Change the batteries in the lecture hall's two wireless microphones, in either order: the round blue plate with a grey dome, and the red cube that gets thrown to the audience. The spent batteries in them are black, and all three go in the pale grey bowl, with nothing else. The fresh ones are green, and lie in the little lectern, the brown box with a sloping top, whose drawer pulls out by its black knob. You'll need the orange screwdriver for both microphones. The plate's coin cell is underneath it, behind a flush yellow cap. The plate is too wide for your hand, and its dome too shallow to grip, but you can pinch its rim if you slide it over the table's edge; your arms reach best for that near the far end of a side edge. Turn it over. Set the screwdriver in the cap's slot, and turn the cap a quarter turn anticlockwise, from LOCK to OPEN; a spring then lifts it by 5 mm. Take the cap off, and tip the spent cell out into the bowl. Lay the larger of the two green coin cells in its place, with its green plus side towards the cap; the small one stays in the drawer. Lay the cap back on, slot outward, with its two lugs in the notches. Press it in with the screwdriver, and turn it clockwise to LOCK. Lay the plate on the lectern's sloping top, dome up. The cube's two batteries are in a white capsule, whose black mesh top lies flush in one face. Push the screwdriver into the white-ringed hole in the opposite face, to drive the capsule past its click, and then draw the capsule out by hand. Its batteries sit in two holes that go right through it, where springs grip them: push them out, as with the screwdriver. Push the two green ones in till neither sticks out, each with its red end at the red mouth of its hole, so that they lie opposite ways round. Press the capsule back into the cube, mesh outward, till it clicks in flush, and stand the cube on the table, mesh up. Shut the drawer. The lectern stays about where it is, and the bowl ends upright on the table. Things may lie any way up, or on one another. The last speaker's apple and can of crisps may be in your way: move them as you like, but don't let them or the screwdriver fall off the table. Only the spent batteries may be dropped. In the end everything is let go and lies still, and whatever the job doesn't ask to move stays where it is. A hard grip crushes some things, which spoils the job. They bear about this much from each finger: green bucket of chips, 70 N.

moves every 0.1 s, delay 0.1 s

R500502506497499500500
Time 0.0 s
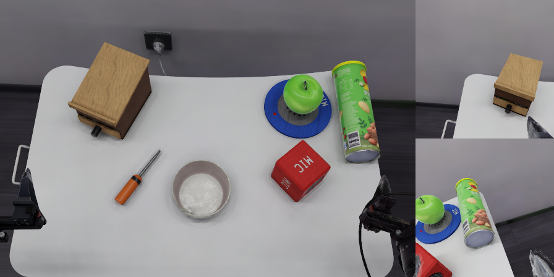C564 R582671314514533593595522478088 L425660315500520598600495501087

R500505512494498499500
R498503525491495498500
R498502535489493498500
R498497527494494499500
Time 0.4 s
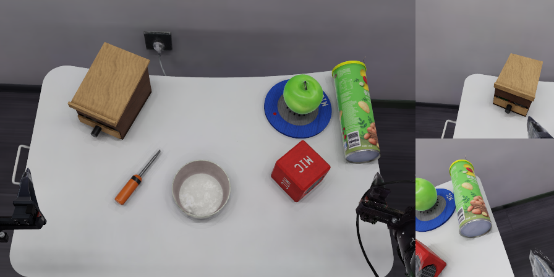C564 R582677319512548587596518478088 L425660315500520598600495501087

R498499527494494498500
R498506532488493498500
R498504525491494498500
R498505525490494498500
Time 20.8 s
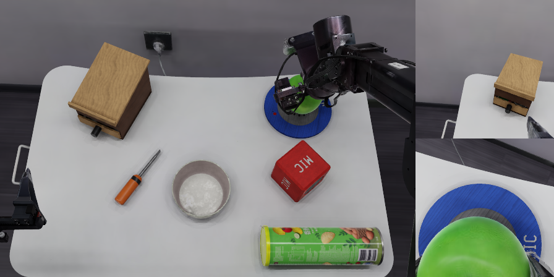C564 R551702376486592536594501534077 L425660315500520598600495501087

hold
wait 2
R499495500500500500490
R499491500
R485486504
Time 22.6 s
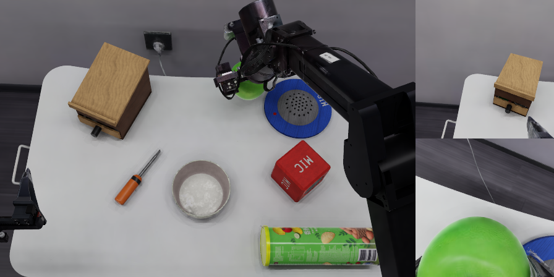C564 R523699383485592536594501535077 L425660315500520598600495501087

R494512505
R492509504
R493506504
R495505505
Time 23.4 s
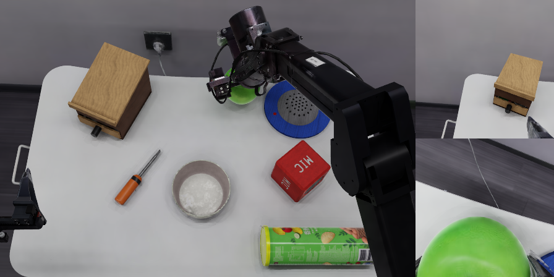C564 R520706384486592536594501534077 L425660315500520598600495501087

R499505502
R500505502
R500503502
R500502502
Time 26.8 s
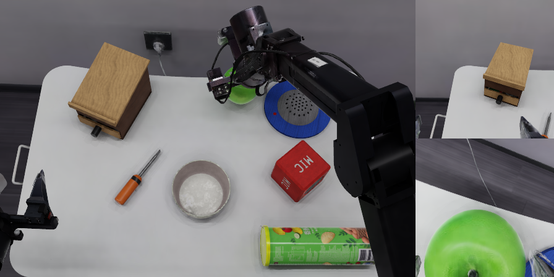C564 R520703383486592537594500534087 L432665317507527596600498494073

R506486489500502500482 L524512510497508502488
R510492486501504500482 L525516511497509502488
R511494488502504500490 L524516510497510502494
R513502491505506501472 L523517510498511501489
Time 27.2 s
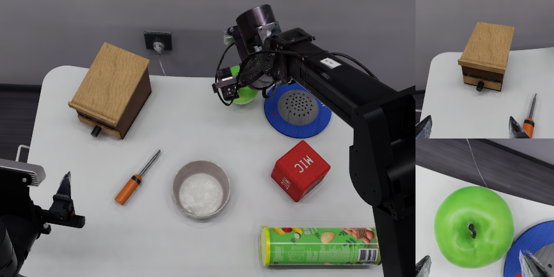C564 R523697378487592537595500532070 L442674320516537592598500483058

R517510491506509502473 L525520511498512501490
R518514492506509502485 L524519510498512501495
R513510497505507502494 L523518508499512501500
R509506500505506502500 L523520508498512501500
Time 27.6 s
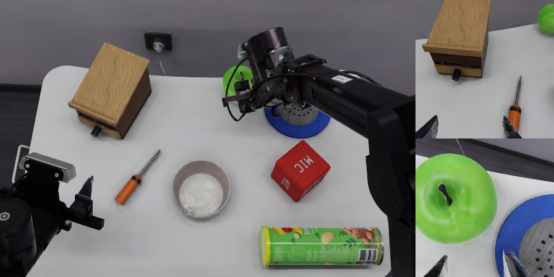C564 R529701373489590543597500524042 L450684323528545585595501469048

R506505500504505501500 L522520506498511501500
R503503500503503501500 L520518504499511501500
R501500502 L517517503499510501500
R500499503 L514514502499508501500
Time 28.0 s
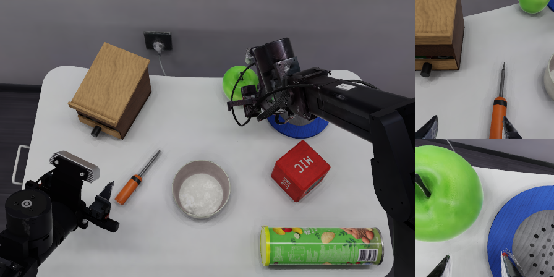C564 R531703372490588547598501519040 L457695325539551577589500455048

L512511501500506501500
L510509500500505501500
L507506500500505501500
L506505500500504500500
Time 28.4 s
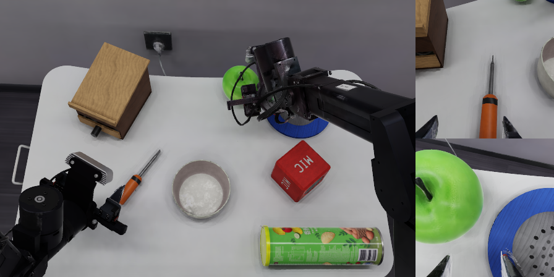C564 R531702372490587547598501519040 L460699326542552574587501450048

L505506499499504500500
L505506500499503501500
L505506500499503501500
L504507499499503501500
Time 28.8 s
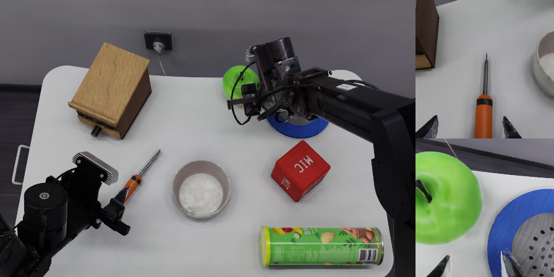C564 R531702373490587548598501519040 L462701326544554572585501447048

L504505498
L503501498
L502499499
L502499499
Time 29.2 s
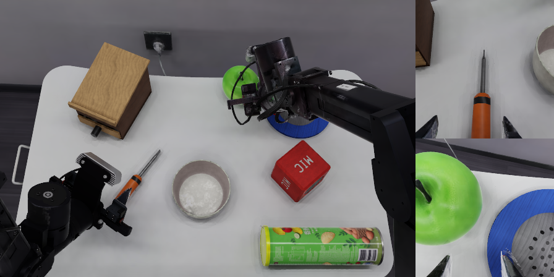C564 R531702373490587548598501518040 L463703326545554571584501446048

L501500498
L501500498
hold
hold
hold
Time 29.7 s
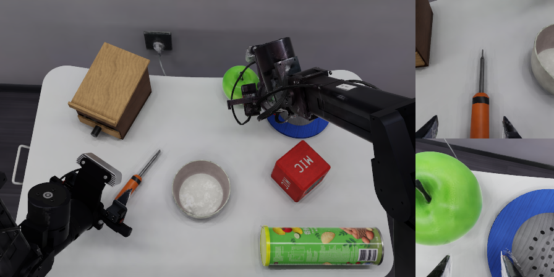C564 R531702373490587548598501518040 L463703326546554570584501445048

R496505499 L502504500
R491509498 L503508501
R482518496 L506515504
R476524495 L508520507501500500500
R482525497499500500500 L506521507
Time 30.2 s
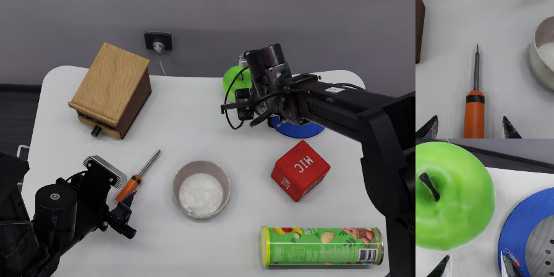C564 R527708372491587548598501518040 L465708326547555569583501444048

R490523499 L504519506
R498515501 L502513505
R501510501 L500508503
R501505500 L499503502
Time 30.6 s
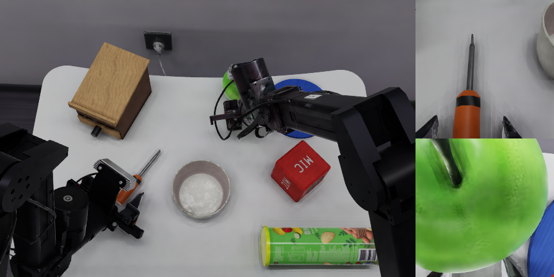C564 R524715371491588547598501518040 L467714328547554570582502443048

R501503499 L498501501
R501503498 L498500501
R501503497
R501503497 L498501501
R501503497 L498501501
R503503498
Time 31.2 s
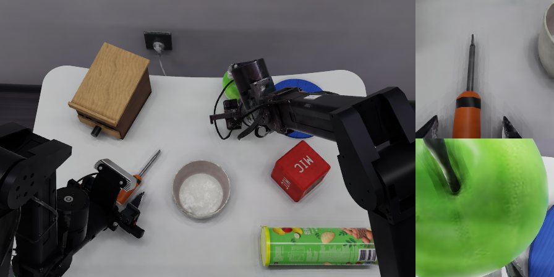C564 R523716372490587548598501518040 L467715329547554570582502443048

R506503498
R512503499
R518503500
R526503500
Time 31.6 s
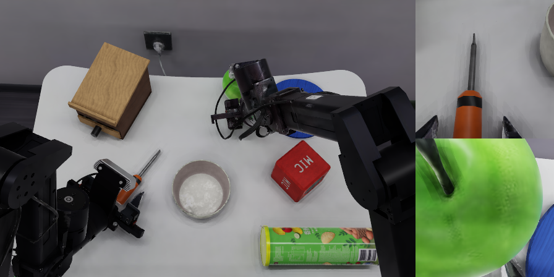C564 R525716373490587549598502518039 L467715329547554570583502444048

R531503500
R534503501
R538503502498500497500
R538504501498500497500
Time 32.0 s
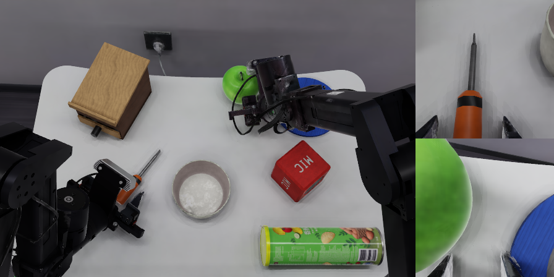C564 R534715375488587549598503519039 L467715329546554570583502444048

R536503500498500497500
R535503500498500498500
R534503500498501498500
R526503499498501497500
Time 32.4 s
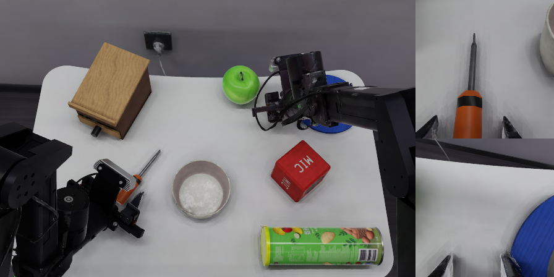C564 R545715377488587549598503519038 L467715329546554570583502444048

R521503498498500497500
R518503498
R520503499
R519503498498501498500
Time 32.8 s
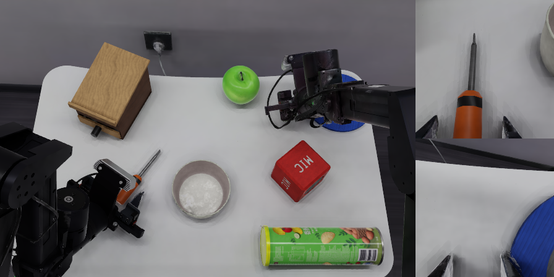C564 R551716378488587548598503520038 L467715329546554570583502444048

R515503498
R510503497
R512503498
R514503498498502498500
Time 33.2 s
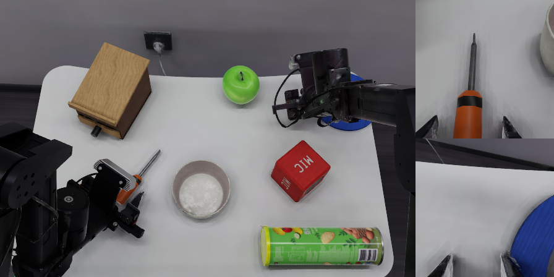C564 R554716378488587548598503520038 L467715329546554570583502444048

R515503498499502498500
R513503498498501498500
R509503497498501498500
R508503497498501497500
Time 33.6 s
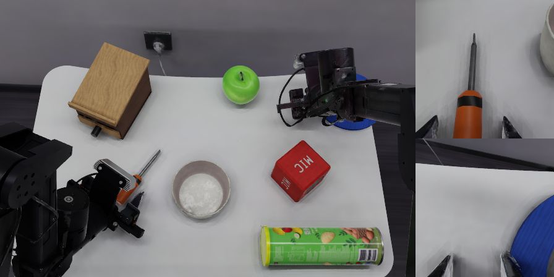C564 R556716379488587548598503519038 L467715329546554570583502444048

R506503497
R506503497
R506503497
R505502497
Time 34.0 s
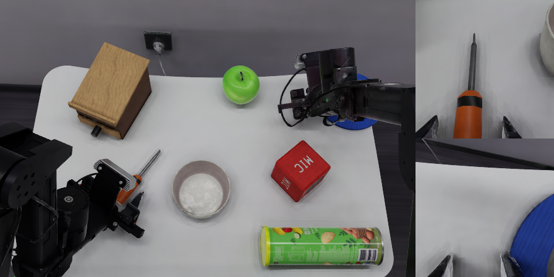C564 R557716379489587548598502519038 L467715329546554570583502444048

R504502498
R504502498
R503502498
R502502498
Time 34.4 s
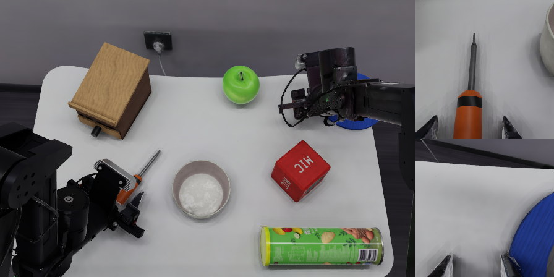C564 R557716378490587548598501519038 L467715329546554570583502444048

R502502498
R502502498
R502502498
R500493498 L500500500500500500460
R498484498 L500499500500500500460
R497473497502501505500 L500500500500500500467
R493462501506501512500 L500500500500500500480
